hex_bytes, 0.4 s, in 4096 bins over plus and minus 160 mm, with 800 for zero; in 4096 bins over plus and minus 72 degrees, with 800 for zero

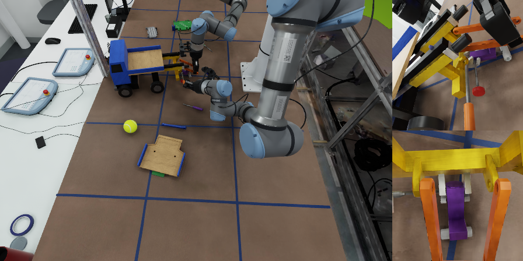R -12 952 1138, -8 99 10, -11 -11 99, 61. L -58 916 950, -62 52 58, 70 70 13, 13. Camera 998, 0 82 57, 100 0 0

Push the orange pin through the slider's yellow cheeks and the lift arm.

800800800800800800C3D7FF806802800800800FEF
